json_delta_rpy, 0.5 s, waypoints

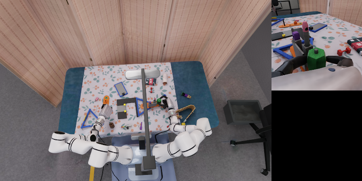R 436 -188 90, 45 85 -26, 88 -47 -1, 35, tips -9 95 124, -21 123 149, -26 82 95, -39 82 75, -56 86 66. L 358 274 122, 19 19 -96, 73 -68 1, 44, tips 18 90 121, 37 133 141, 39 81 90, 54 82 79, 65 87 60. Camera -110 31 1359, 46 -1 -89, -7 -100 -2

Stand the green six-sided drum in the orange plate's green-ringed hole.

{"right": {"position": {"x": 0.0, "y": 0.0, "z": -8.0}, "rotation": {"roll": -0.1, "pitch": 1.0, "yaw": 4.9}, "grip": 0.00, "thumb": {"thumb_x": 0.0, "thumb_y": -0.1, "thumb_z": 0.2}, "index": {"index_x": 0.0, "index_y": -0.1, "index_z": 0.0}}, "left": {"position": {"x": -0.2, "y": 0.2, "z": 0.7}, "grip": 0.49, "thumb": {"thumb_x": -0.3, "thumb_y": 0.5, "thumb_z": -0.7}, "index": {"index_x": 0.1, "index_y": -1.0, "index_z": -0.1}}}
